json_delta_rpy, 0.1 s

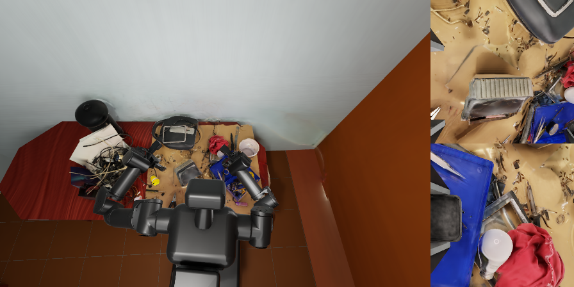R 474 -93 104, 23 34 -91, 84 -54 1, 55. L 367 329 222, 9 -45 -89, -70 -66 26, 76. Camera -94 -47 1461, 46 3 -89, 8 -100 1

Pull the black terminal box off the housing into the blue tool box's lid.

{"right": {"position": {"x": 2.6, "y": -2.5, "z": -6.1}, "rotation": {"roll": 0.2, "pitch": -0.3, "yaw": 0.6}, "grip": 0.14}, "left": {"position": {"x": 0.5, "y": -1.1, "z": -0.3}, "rotation": {"roll": -0.2, "pitch": -0.1, "yaw": 0.0}}}
